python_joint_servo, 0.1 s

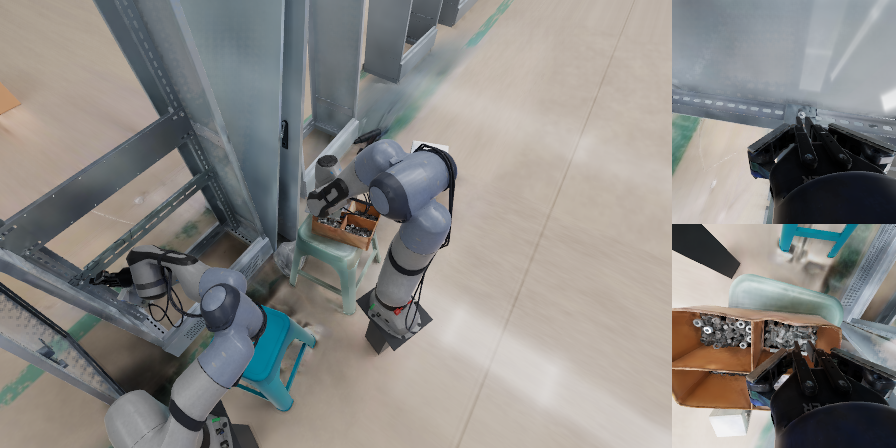R joints 32 -5 -34 -154 -3 152 50, 418 -382 86, 3 3 -100, 75 66 4, 19. L joints 103 -82 -108 -122 38 161 -52, 649 477 122, 51 86 -11, -5 15 99, 13. Camera -227 20 1208, 44 -31 -84, -58 -82 0
right.servo_j([0.567, -0.084, -0.590, -2.693, -0.045, 2.661, 0.868])
right.gripper.move(0.019)
left.servo_j([1.796, -1.429, -1.882, -2.131, 0.670, 2.802, -0.900])
left.gripper.move(0.013)

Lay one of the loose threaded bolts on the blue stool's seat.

right.servo_j([0.576, -0.045, -0.590, -2.692, -0.015, 2.690, 0.849])
left.servo_j([1.806, -1.445, -1.865, -2.163, 0.682, 2.853, -0.917])
left.gripper.move(0.000)
